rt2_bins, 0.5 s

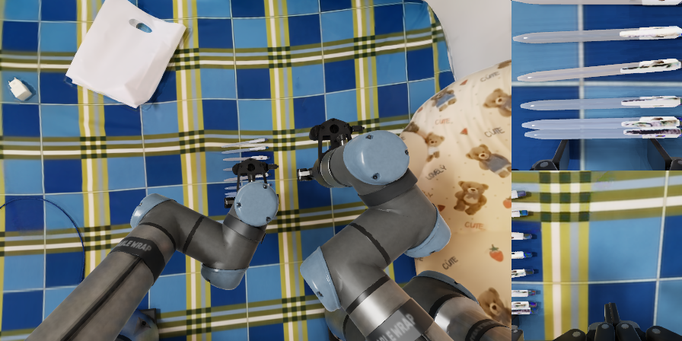R 394 -220 103, 0 -1 -100, 0 -100 1, 0. L 340 -48 8, 0 1 -100, -2 -100 -1, 72. Camera 355 -28 734, 10 -6 -99, -9 -100 5

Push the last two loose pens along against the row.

0 128 128 128 128 128 128 255 152 128 128 128 128 128 45
